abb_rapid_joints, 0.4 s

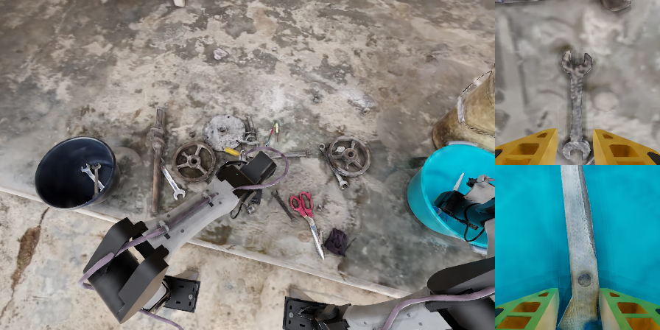R joints -47 127 96 -34 -8 -17, 377 -592 39, 41 -20 -89, -47 -88 -1, 26. L joints -34 105 71 -45 -6 -32, 320 35 49, 23 -1 -97, -3 -100 1, 23. Camera 147 1 753, 34 6 -94, 16 -99 0
T_ROB_R: MoveAbsJ [-47.0,126.7,95.8,-33.7,-8.3,-16.9], vmax, fine, tool0;
T_ROB_R: g_MoveTo 26.5;
T_ROB_L: MoveAbsJ [-34.3,105.4,71.3,-44.7,-6.3,-31.8], vmax, fine, tool0;
T_ROB_L: g_MoveTo 23.4;

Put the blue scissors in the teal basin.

T_ROB_R: MoveAbsJ [-47.0,126.7,95.8,-33.6,-8.6,-17.2], vmax, fine, tool0;
T_ROB_R: g_MoveTo 40.8;
T_ROB_L: MoveAbsJ [-34.2,105.7,70.8,-44.1,-6.3,-31.8], vmax, fine, tool0;
T_ROB_L: g_MoveTo 24.0;
